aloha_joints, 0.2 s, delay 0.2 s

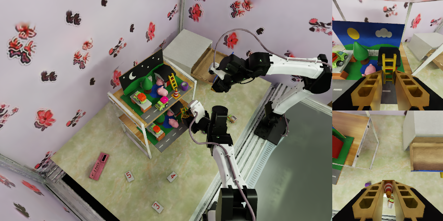R joints 28 75 73 -57 13 19, 301 -186 225, 55 5 -84, 9 -100 0, 15. L joints -57 85 57 -1 -42 -23, 326 23 225, 91 -16 -37, -16 -99 5, 21. Camera 119 448 1024, 31 -42 -86, -81 -59 0
[-0.995, 1.479, 1.002, -0.026, -0.725, -0.401, 0.23, 0.492, 1.301, 1.278, -0.995, 0.221, 0.338, 0.16]

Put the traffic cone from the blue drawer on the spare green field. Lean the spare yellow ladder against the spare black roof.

[-0.970, 1.545, 0.969, 0.055, -0.694, -0.366, 0.10, 0.492, 1.301, 1.278, -0.995, 0.221, 0.338, 0.00]
